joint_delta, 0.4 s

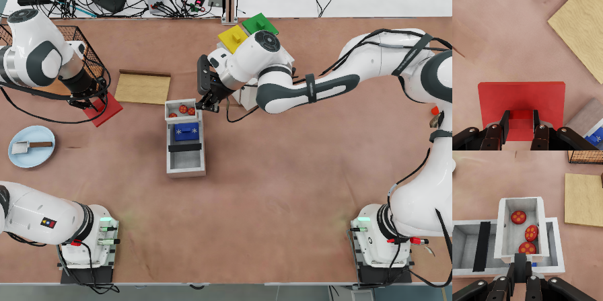R joints -8 62 76 -103 -59 142 -9, 386 111 210, -4 55 -83, 100 7 0, 17. L joints -20 -19 13 -148 -1 125 -48, 383 468 216, -10 -9 -99, 66 -75 0, 32. Camera -90 27 1044, 34 0 -94, 0 -100 0

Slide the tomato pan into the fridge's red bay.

R519516491525499506497483 L433471456480489489568468
